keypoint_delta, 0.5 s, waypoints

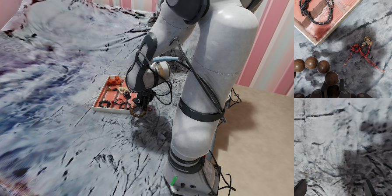R 107 553 1209, -1 100 0, 30 0 95, 89. L -14 680 706, -3 100 2, 81 1 59, 21. Camera 767, 0 66 76, 100 0 0

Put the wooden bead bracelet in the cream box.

R500500500498500496501500504 L356494649494500474520501516
